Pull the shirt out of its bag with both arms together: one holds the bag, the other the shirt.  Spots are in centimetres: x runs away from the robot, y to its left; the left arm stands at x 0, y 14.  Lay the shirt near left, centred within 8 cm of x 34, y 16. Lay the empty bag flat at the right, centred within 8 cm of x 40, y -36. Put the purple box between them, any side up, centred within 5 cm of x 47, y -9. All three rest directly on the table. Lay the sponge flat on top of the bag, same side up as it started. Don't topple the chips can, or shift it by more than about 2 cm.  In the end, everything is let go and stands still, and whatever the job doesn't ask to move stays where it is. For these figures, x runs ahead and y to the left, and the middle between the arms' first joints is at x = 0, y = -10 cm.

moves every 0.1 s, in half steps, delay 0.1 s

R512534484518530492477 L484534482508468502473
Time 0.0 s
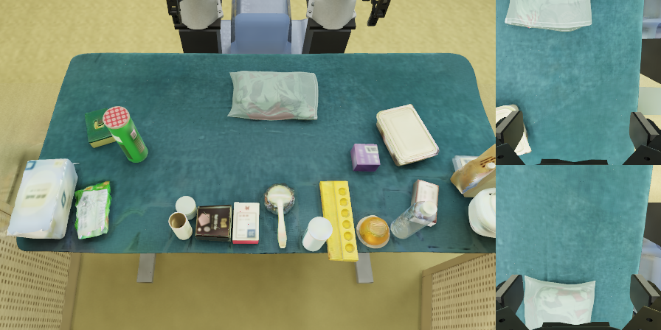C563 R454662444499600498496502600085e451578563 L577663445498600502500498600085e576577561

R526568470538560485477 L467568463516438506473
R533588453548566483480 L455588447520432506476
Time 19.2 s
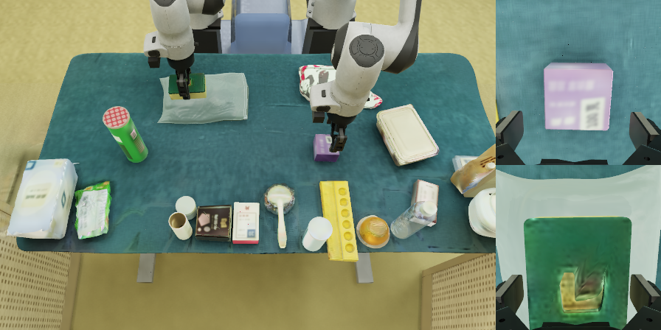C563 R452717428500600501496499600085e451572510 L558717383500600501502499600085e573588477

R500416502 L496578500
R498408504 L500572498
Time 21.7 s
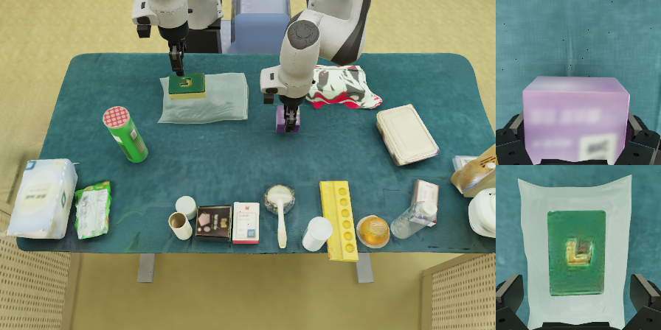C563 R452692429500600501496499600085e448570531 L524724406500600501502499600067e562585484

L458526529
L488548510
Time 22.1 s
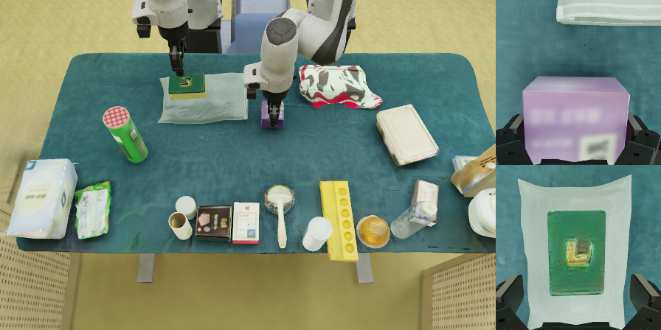C563 R452692429500600501496499600085e448570531 L519732410500600501501499600067e559587481

L496498498
L500498500
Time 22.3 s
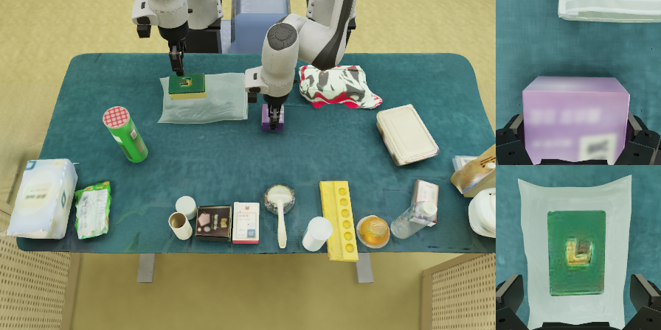C563 R452692429500600501496499600085e448570531 L518732410500600501502499600067e559588480

L502502500498500498518
L502500500498500500518
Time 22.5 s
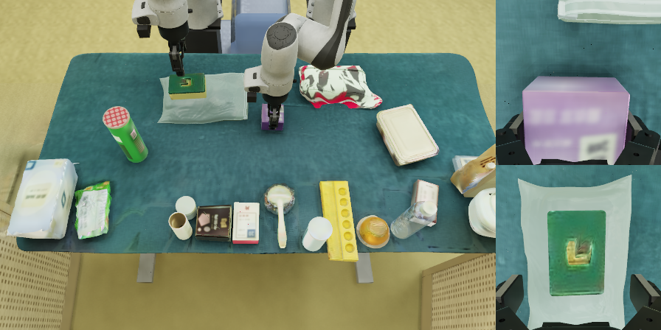C563 R452692429500600501496499600085e448570531 L518732410500600501502499600067e559588480

L500500500498500500518
L502500500500500500512
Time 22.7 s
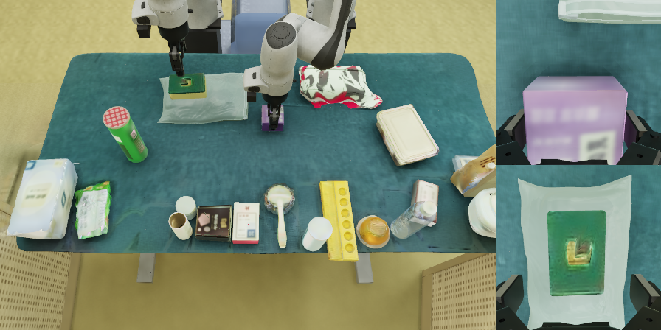C563 R452692429500600501496499600085e448570531 L518732410500600500502500600081e558588480

hold
hold
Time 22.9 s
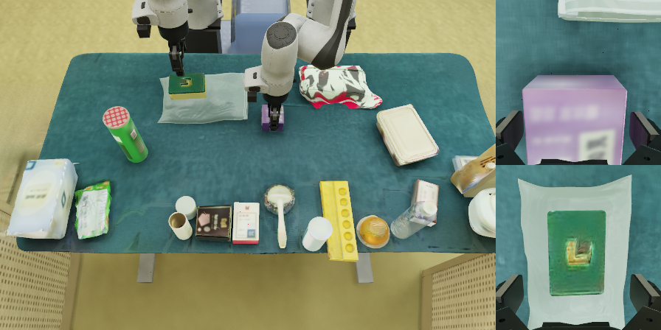C563 R452692429500600501496499600085e448570531 L518732410500600500502500600085e558588480

hold
hold
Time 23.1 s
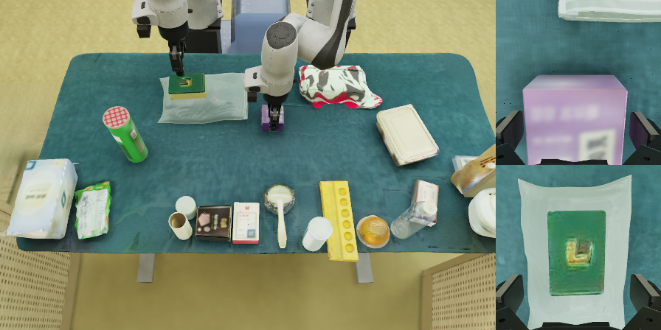C563 R452692429500600501496499600085e448570531 L518732410500600500502500600085e558588480

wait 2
L500472500
L500444500
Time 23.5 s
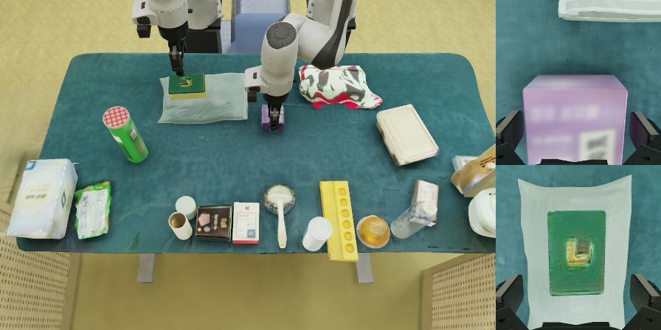C563 R452692429500600501496499600085e448570531 L518731409500600500502500600085e559586482

L500416502
L500412506
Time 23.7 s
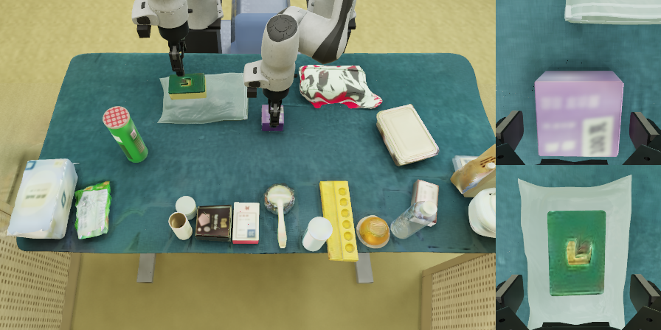C563 R452692429500600501496499600085e448570531 L518722409500600500502500600085e560583487

L502414504
L502412502
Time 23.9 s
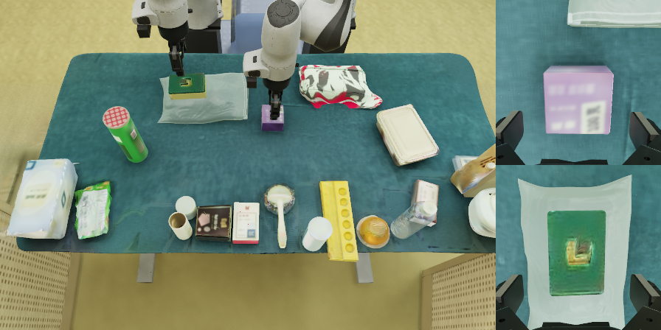C563 R452692429500600501496499600085e448570531 L518712409500600500502500600085e562579493

L502448502
L500488502
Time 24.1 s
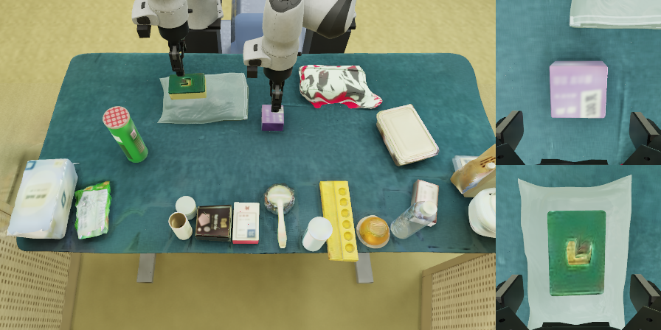C563 R452692429500600501496499600085e448570531 L518706409500600500502500600085e563578496

L500514502
L500508498
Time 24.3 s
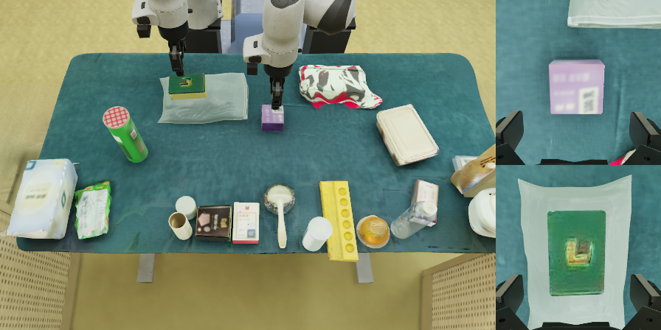C563 R452692429500600501496499600085e448570531 L518706410500600500502500600085e564577497

hold
hold
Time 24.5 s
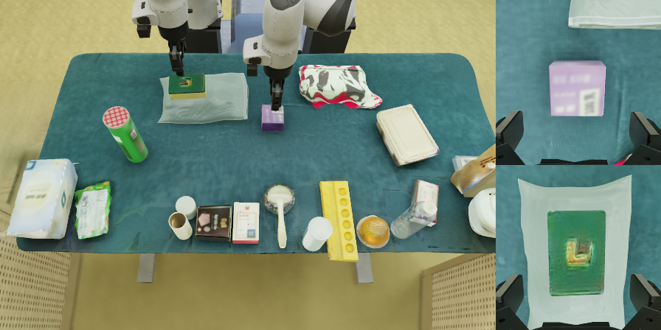C563 R452692429500600501496499600085e448570531 L518706410500600500502500600085e564577496

hold
hold
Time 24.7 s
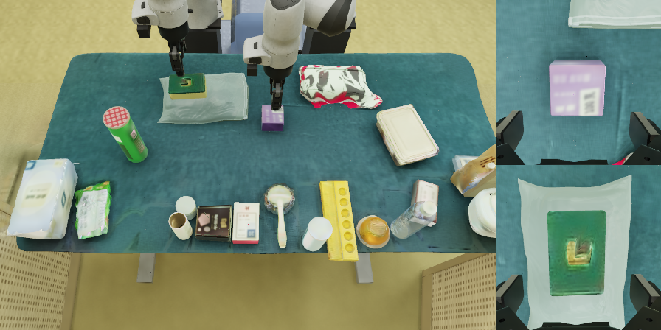C563 R452692429500600501496499600085e448570531 L518706410500600500502500600085e564577497

hold
hold
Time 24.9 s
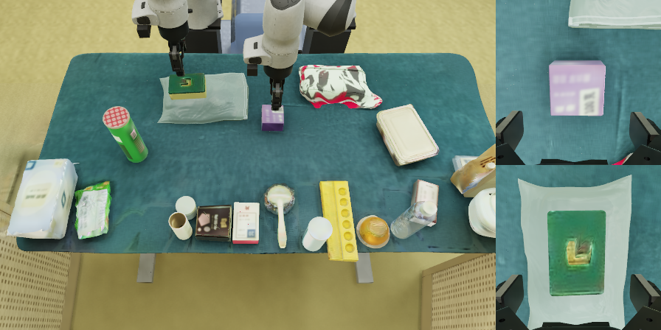C563 R452692429500600501496499600085e448570531 L518706410500600500502500600085e564577497

hold
hold
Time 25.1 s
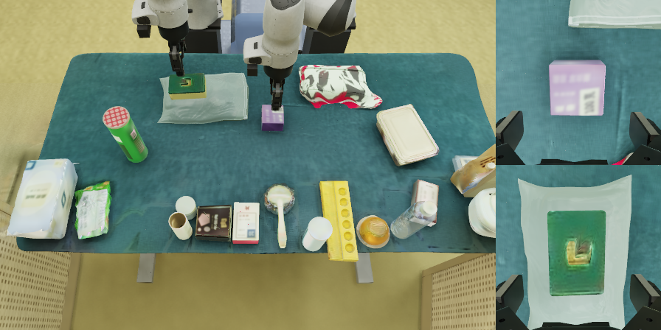C563 R452692429500600501496499600085e448570531 L518706410500600500502500600085e564577497

hold
hold
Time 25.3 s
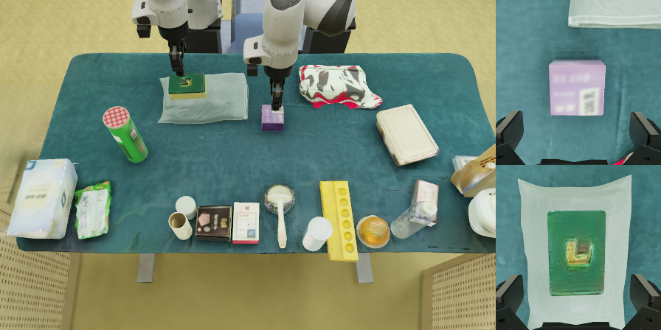C563 R452692429500600501496499600085e448570531 L518706410500600500502500600085e564577496

hold
hold
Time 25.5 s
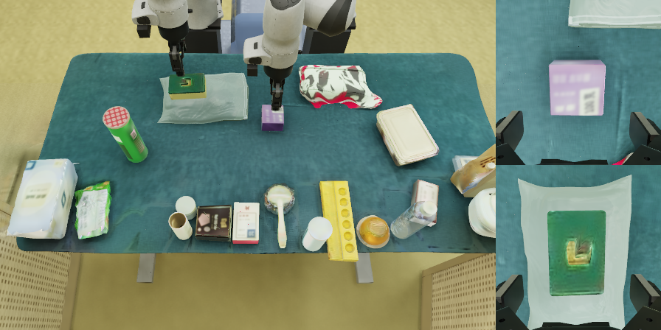C563 R452692429500600501496499600085e448570531 L518706410500600500502500600085e564577496

hold
hold
